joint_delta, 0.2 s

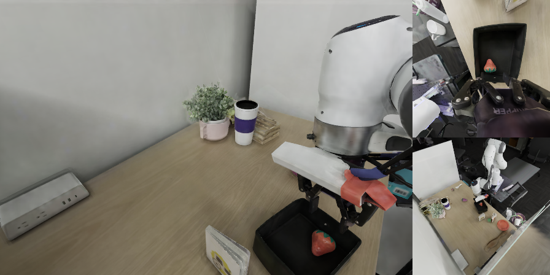R joints 20 15 -4 -130 8 136 118, 477 153 98, -15 5 -99, 93 -34 -16, 58. Camera 499 498 458, 55 -64 -54, -77 -63 -3

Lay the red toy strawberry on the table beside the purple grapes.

R497505502502500503498499
